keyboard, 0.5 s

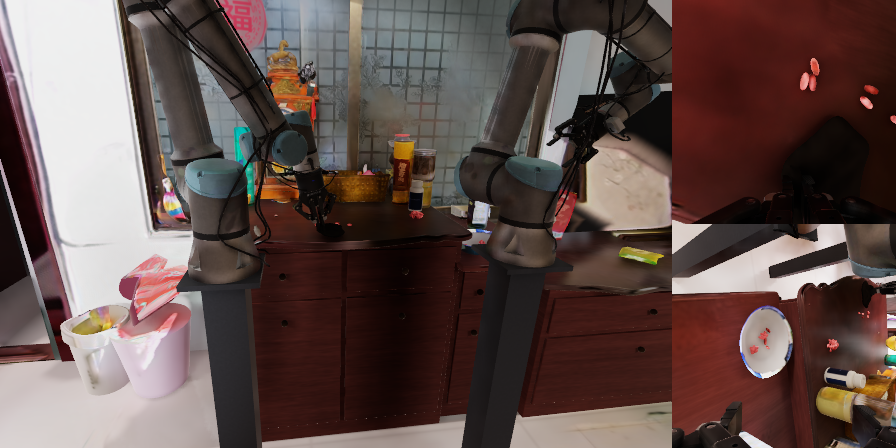R 725 121 1140, -74 67 6, -67 -74 6, 88. L -43 306 954, 20 98 8, 91 -22 35, 9. Camera 445, 0 30 95, 100 -1 0

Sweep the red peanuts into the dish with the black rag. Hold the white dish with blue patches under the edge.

L> a30 w3 e1 x9
